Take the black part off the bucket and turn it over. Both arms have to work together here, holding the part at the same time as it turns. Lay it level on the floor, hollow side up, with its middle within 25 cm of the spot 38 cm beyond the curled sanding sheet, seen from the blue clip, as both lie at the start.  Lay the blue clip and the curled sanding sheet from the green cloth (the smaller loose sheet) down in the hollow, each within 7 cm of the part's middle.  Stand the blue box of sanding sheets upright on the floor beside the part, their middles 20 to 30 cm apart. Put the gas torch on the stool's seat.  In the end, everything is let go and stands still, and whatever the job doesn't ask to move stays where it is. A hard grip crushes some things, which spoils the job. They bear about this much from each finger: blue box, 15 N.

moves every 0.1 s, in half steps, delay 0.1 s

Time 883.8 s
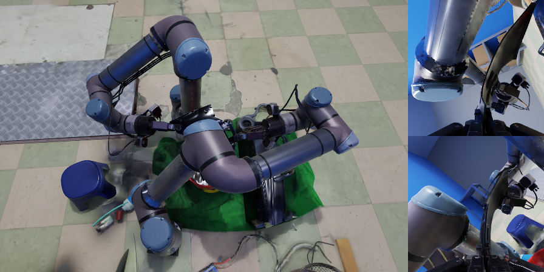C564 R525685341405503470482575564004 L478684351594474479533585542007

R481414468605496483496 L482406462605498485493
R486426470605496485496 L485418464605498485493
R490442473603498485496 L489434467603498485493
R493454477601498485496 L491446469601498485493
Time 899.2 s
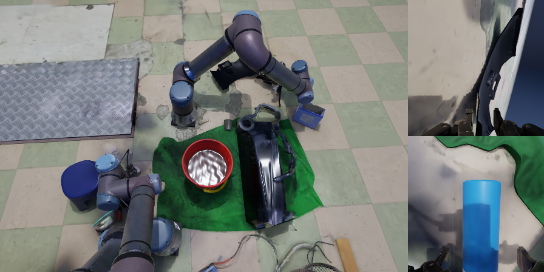C564 R416776304508597478573479434087 L578773494424536554458409500029

R502528498
R502524498500498500460
R500518498500498500460
R500512498500498500460
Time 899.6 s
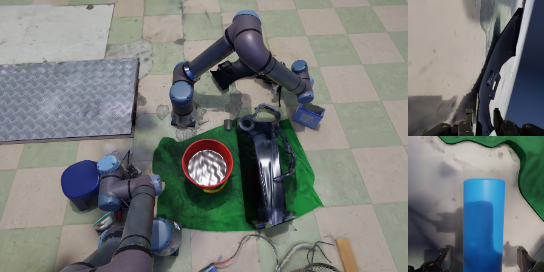C564 R416779304508597478573479435087 L578773494424536554458409500029

R500508498
R502506498500500500460
R502504498500500500460
R502504498500500500460
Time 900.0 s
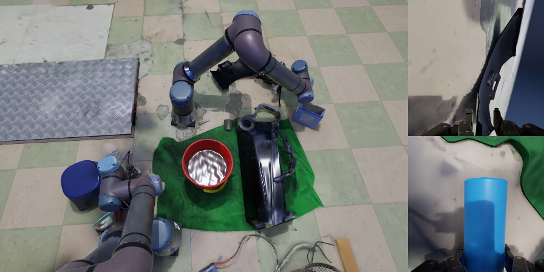C564 R416780304508597479573480435053 L578773494424536554458409500029

R501500496500500500460
R500500500500500500460
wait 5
R500498500
R500496500
R500494498
R500494498
R500494500
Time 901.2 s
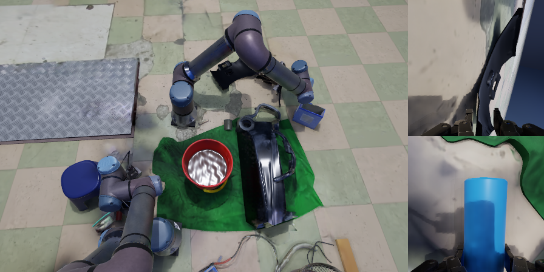C564 R416780304508597479573480435053 L578773494424536554458409500029

R500496502
R500496502
hold
hold
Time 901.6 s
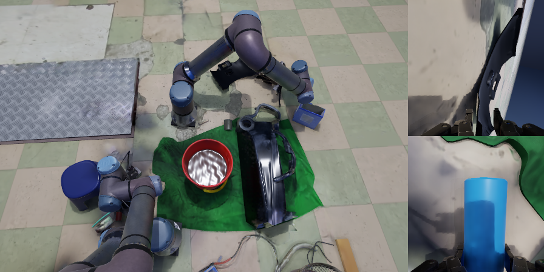C564 R416780304508597479573480435053 L578773494424536554458409500029

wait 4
R500482500 L507480495
R500462500 L513460490
R493422505502498500490 L510436472505496493540
R485386510504496497490 L506418455512492484540
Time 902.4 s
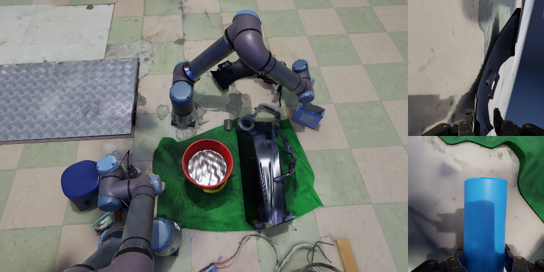C564 R416778304508597479573480435053 L579771493423536554458409500029

R468348515505492495490 L482426430522484469540
R454320519509488493490 L461438409532478455540
R440310521507486493490 L435454388538470442540
R430308522505488493490 L419468372545464433530
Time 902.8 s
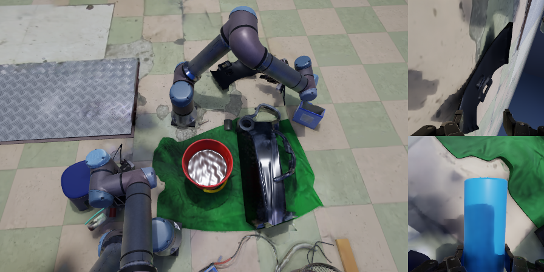C564 R413762306510598481575480436053 L577762486425540552448415491063

R411338539499494494490 L410476364546458427516
R395366554493500495490 L403482358545456423516
R365406574492504497490 L400486357541452419510
R341436590490508501490 L399490357539452418500
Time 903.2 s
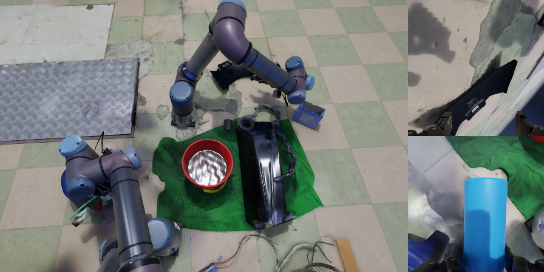C564 R403741311513597482576478439053 L567759470430552550429437467084

R321460591493510505490 L399496357532448417500
R308476586497510507490 L399500359528446417500
R324502568499508508490 L399504361522442418500
R342524551501506508490 L399508363517440419500
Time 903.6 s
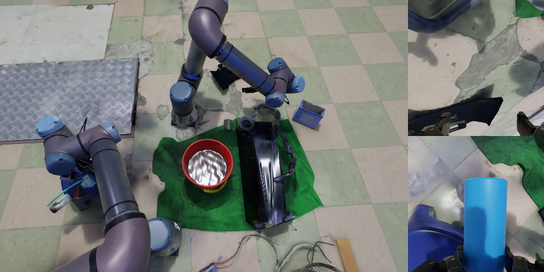C564 R383735321512597479574477437053 L556757453442568545423471444086

R385542531501504506490 L402514367511438420500
R422552517 L404516370505434421500
R455542509 L409520374497432424500
R474530504 L414524377490430429500
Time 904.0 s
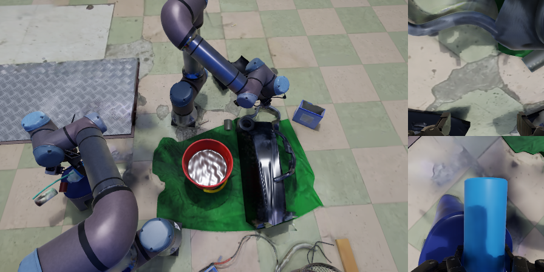C564 R368738326509597479573479435053 L544758436458583536435500424086

R488518502 L418526382482428434500
R494512499 L423526386475426439500
R498508498 L433526397472430447500
R497506496 L442526405469432456500
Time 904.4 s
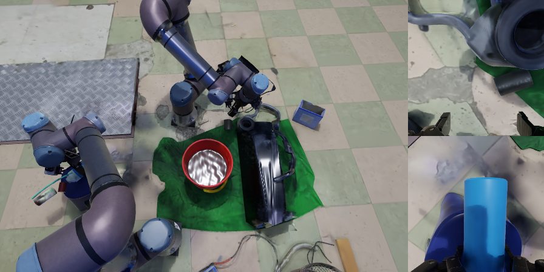C564 R366741327508597479573480435053 L534761422475595521461510408086

R499504496 L461548423473444468500
L477570439476456475500
L496590458484470484500
L508602473488482490500
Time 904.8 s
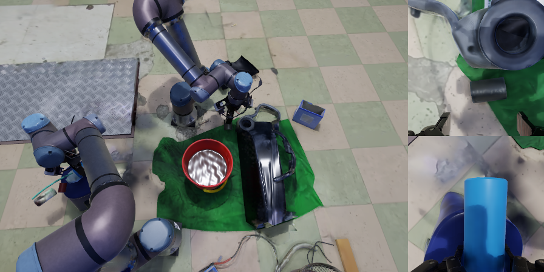C564 R366741326508597479573480435053 L529766412488599505486504401086

L512592486493492495500
L513578492
L508554499
L504534499
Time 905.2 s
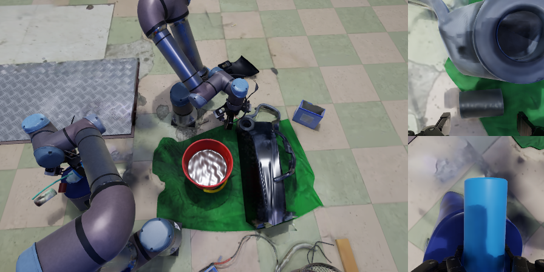C564 R366742326508597479573480435053 L530777409491600501492500400086

L502518502
L500510502
L500506502
L498504502
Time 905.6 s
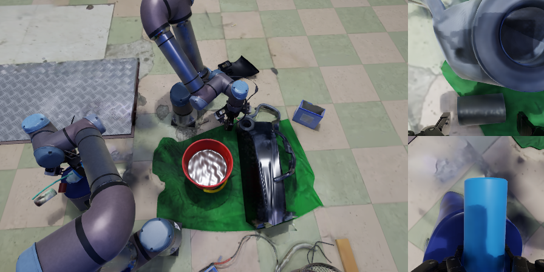C564 R366741326508597479573480435053 L531780409491600501491500400086

hold
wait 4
R500506502 L500506500
R500514502 L498514500
R500520502 L498520500
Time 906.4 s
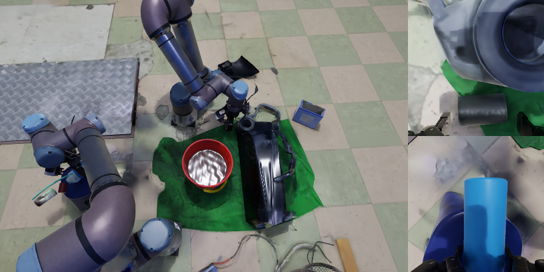C564 R366741326508597479573480435053 L531780409491600501491500400086

R500526500 L498524500500502498500
R500524498 L498520500
R500518498 L500514500
R500512498500500500535 L500510500500502500460
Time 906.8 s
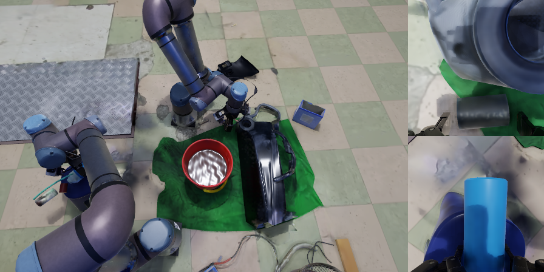C564 R366743327508597479573480435053 L530783409491600501491500400086

R500508498500500500535 L500506500500500500460
R500506498500500500535 L500504500500500500460
R500502498500500500535
R500500500500500498533 L500502500500500500460
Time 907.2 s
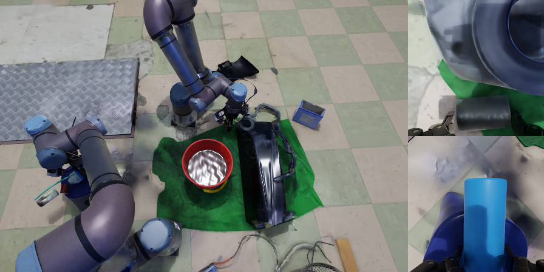C564 R366745326508597479573480435062 L530784410491600501491500400071

R502500500500500498517 L500500500500500500460
L500500500500500500460
L500500500500500500460
hold
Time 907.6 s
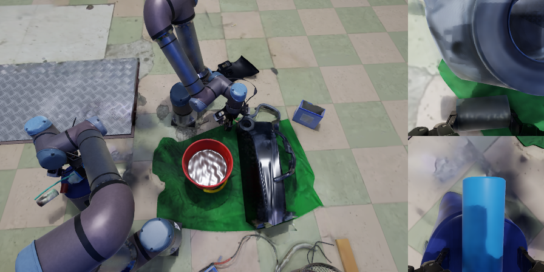C564 R366745326509597479573479435087 L530784410491600501491500400067

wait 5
R500484500 L500484500
R500466500 L498468500
R500436500 L492432501
R500410500 L484400500
